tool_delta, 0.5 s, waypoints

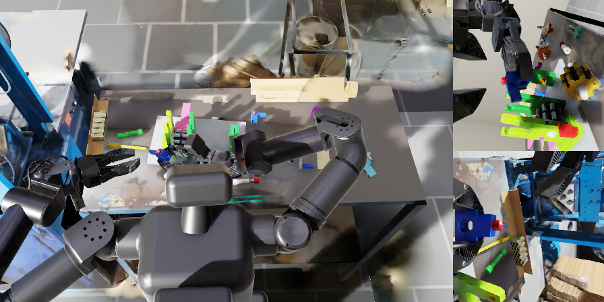R -206 1106 651, -84 41 35, 35 -7 93, 38. L -285 1032 606, 85 24 47, -52 17 84, 37. Camera 1276, 0 85 52, 100 0 0

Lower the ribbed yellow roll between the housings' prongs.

R492501502496525467486 L502522506518487462501
